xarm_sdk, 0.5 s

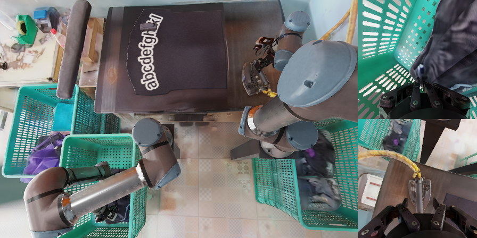R 361 -253 158, 0 0 -100, -31 95 0, 75. L -444 638 -255, -47 -1 -88, 56 -77 -29, 9. Camera -134 98 1036, 25 8 -96, 2 -100 -8
right.set_servo_cartesian([360.6, -253.2, 157.8, 179.9, 0.0, -162.1])
right.set_gripper_position(732)
left.set_servo_cartesian([-444.4, 637.6, -255.1, -161.8, 21.6, 43.0])
left.set_gripper_position(90)

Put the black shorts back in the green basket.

right.set_servo_cartesian([360.6, -253.2, 157.9, 180.0, 0.0, -162.1])
right.set_gripper_position(737)
left.set_servo_cartesian([-449.7, 634.8, -271.8, -161.9, 21.6, 42.9])
left.set_gripper_position(426)
